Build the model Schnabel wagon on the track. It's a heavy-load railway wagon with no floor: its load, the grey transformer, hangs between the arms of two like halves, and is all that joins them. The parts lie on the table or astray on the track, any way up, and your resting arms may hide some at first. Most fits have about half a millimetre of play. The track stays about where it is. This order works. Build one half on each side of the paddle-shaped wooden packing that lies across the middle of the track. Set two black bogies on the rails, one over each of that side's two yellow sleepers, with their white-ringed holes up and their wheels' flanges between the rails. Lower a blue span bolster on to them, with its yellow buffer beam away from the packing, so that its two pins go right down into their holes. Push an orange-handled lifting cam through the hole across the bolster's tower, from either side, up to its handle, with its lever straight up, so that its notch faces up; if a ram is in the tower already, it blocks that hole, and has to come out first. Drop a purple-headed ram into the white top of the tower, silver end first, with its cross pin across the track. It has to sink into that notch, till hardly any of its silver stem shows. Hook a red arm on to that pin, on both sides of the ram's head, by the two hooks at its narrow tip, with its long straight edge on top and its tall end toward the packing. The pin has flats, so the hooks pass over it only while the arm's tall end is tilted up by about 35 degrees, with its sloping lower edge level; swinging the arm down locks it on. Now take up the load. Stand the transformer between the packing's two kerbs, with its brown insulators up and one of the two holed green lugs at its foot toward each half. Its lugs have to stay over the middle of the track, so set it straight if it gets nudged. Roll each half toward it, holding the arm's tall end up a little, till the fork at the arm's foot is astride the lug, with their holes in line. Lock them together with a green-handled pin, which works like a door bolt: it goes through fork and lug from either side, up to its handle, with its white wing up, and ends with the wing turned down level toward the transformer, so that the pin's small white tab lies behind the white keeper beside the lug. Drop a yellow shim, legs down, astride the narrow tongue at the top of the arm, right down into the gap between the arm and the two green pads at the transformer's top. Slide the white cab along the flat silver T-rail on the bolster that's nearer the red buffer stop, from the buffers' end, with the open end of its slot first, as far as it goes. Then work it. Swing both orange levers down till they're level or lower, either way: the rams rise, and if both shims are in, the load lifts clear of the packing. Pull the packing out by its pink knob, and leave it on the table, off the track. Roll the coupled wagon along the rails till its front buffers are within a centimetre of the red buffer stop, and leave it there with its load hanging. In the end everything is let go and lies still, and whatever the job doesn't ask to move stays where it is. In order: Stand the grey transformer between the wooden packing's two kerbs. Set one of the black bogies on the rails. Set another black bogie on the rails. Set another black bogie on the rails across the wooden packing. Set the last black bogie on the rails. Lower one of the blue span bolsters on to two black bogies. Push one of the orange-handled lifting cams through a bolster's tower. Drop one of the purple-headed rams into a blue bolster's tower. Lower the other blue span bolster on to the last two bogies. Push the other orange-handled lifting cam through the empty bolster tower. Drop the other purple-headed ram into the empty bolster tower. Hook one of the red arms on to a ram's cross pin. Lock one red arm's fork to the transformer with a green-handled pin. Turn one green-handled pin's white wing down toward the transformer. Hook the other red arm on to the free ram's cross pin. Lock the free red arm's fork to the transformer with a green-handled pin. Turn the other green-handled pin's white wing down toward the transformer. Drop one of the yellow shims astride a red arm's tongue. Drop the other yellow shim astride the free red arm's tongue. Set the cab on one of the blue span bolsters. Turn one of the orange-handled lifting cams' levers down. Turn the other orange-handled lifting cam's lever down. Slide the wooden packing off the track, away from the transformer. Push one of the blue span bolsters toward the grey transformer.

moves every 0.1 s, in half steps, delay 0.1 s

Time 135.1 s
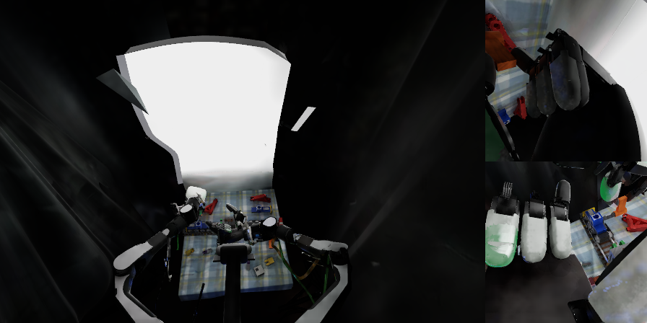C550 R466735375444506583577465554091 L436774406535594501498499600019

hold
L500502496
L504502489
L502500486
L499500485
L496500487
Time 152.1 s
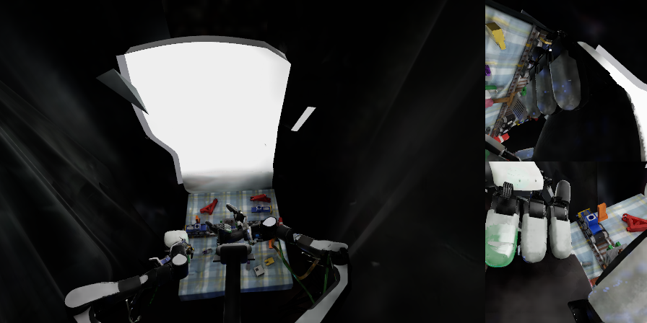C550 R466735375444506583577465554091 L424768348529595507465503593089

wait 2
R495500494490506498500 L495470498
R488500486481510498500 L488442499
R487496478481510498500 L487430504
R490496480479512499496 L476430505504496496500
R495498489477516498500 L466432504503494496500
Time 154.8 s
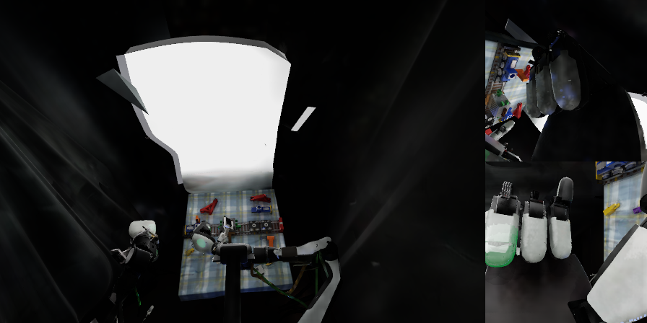C550 R457745365494588547599511492074 L398743347529595508464503593090

R487520491474526511500
R487520491476526510495
R487522491476528510495
R487528491476528510495
R488532490476528510500
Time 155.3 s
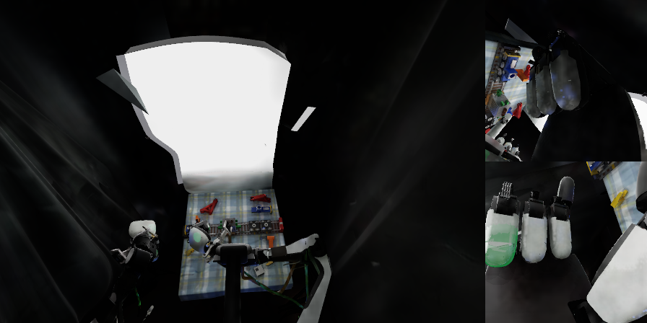C550 R455751364494596527592516465069 L398743347529595508464503593090

R488536490478528509500
R488536490478530509500
R488542490479530508500
R490546489479532508500
R490554489479532508500
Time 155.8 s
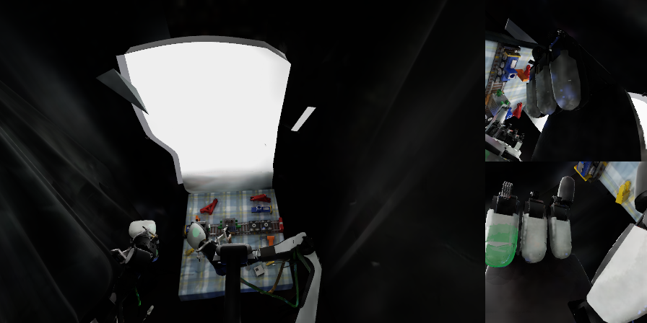C550 R453760362490599510578515439069 L398743347529595508464503593090

R488556490481532507500
R490568489483532502500
R490572489484530499500
R490558489488522499500
R491548491492514497500
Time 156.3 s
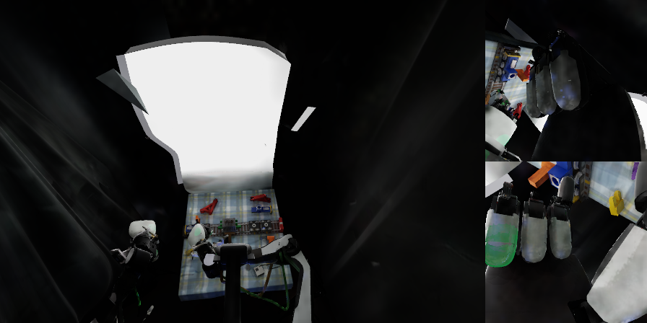C550 R452774361487599499559507420069 L398743347529595508464503593090

R493542495496510496500
R496540496496508496500
R497534495496506496500
R498528496496506497500
R498522496498506496500
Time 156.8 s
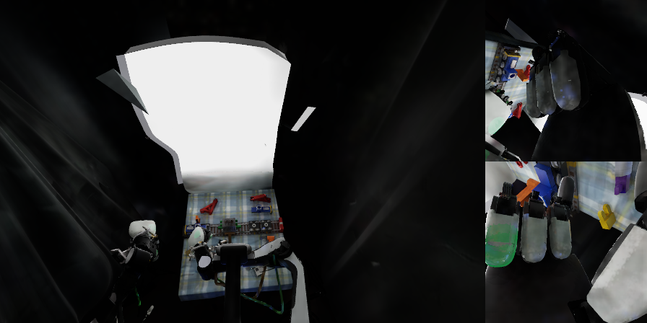C550 R451782361490599497554503416069 L398743347529595508464503593090

R498520496
R497520495496504497500
R498520496
R499518498497504499500
R501514497
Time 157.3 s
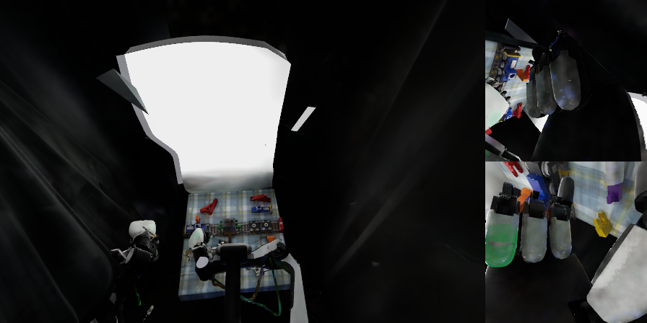C550 R451786361491600495551500414069 L398743347529595508464503593090

R500508496
R500504496
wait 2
R527492500 L525500505501500502496
R555480504 L552502510
R578472508 L569502513498504505500
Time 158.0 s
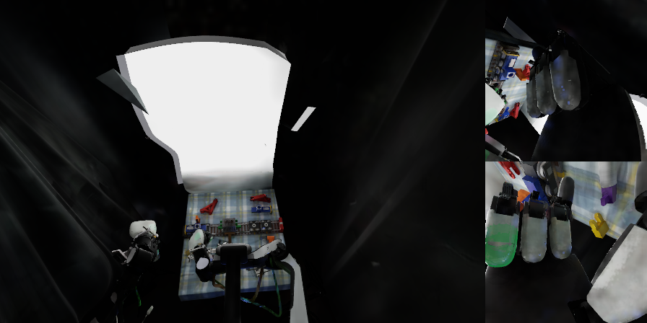C550 R453786359491599494552500415069 L402743348530595510461503592090

R568478515 L555500511496506506500
R570486514 L553504512499506507493
R576490509 L559508515500500504493
R584494503 L570514514498502505494
R566498507 L553508512498504505500
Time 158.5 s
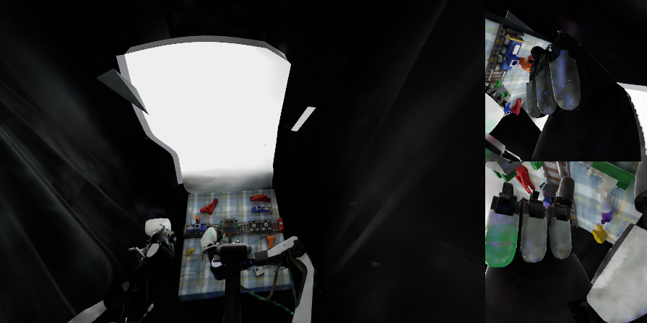C550 R469782360491599495552500414069 L416745351529595510460503592084

R566500507 L548514512499504507491
R572498506 L549524513500498504491
R584500503 L558532513498500505493
R569500508 L545522509
R569500508 L540528509500502504492
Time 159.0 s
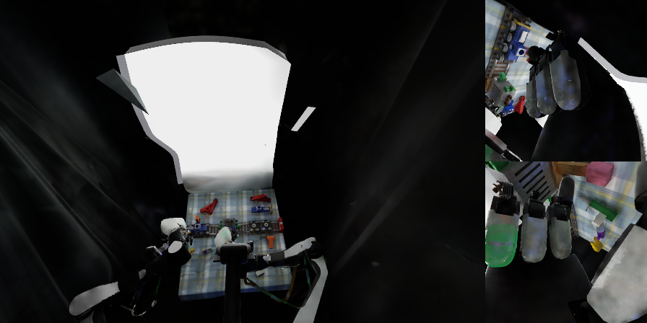C550 R484783361491599495550500414069 L427749353527596510460502592075

R574502505 L544538512502500504492
R586506502 L549550509498500505494
R571504507 L538536505497502504500
R569508508 L532540506
R570516505 L531550509
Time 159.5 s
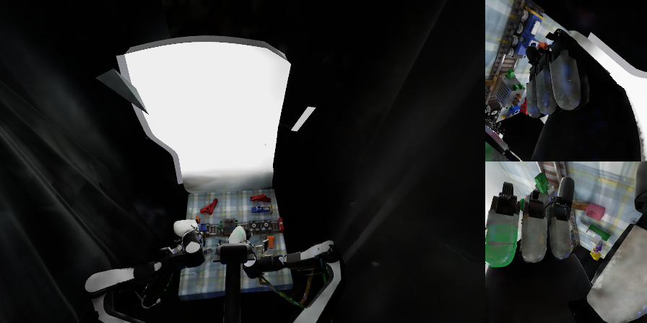C550 R498784362491599496551501414069 L436758356527596512458500591068

R580524500 L534564505498500505500
R565514505 L526544503
R537502506 L523548502
R513498503 L522558504
L521568501
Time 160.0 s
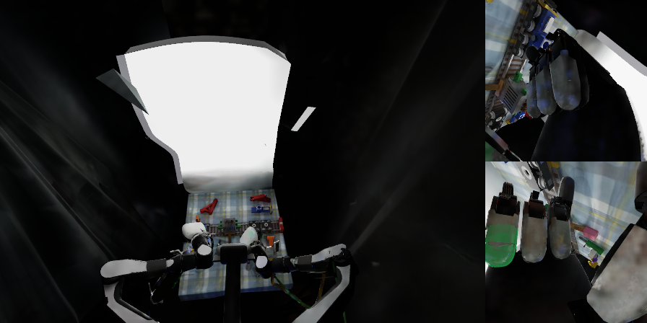C550 R509787362492600495550500413069 L442770357525596513457499591068

L515548499
L512538501
L508536503
L504536500
L506532499
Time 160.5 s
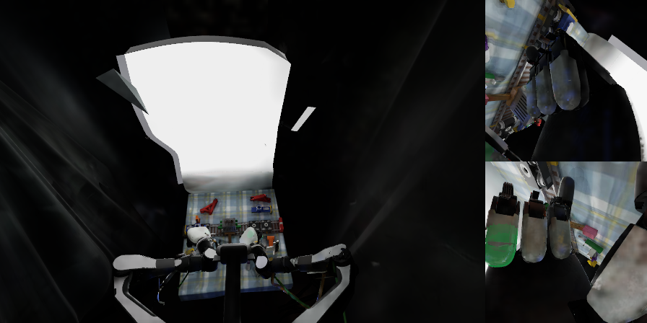C550 R508787361492600495550500414069 L444780357525596511458500591068

L505524502
L504520500
L503518501
L503518501
L503518501
